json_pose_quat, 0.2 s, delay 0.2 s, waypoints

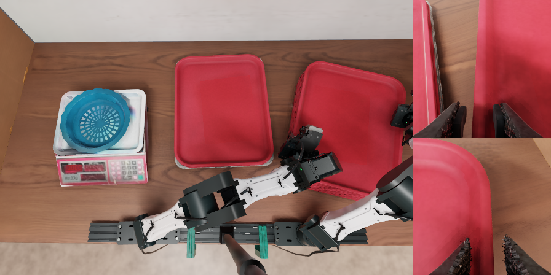R 399 -595 109, 70 -31 -65, -27 -95 16, 22. L 300 -222 108, 83 -13 -54, -26 -95 -17, 21. Camera 32 45 916, 31 2 -95, 1 -100 -2
{"right": {"position": [0.399, -0.595, 0.109], "rotation": [0.129, 0.902, -0.093, 0.401], "gripper": 0.022}, "left": {"position": [0.300, -0.222, 0.108], "rotation": [0.012, -0.862, 0.157, -0.482], "gripper": 0.021}}

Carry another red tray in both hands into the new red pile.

{"right": {"position": [0.403, -0.602, 0.120], "rotation": [0.133, 0.894, -0.097, 0.417], "gripper": 0.033}, "left": {"position": [0.296, -0.224, 0.108], "rotation": [0.013, -0.863, 0.153, -0.482], "gripper": 0.032}}
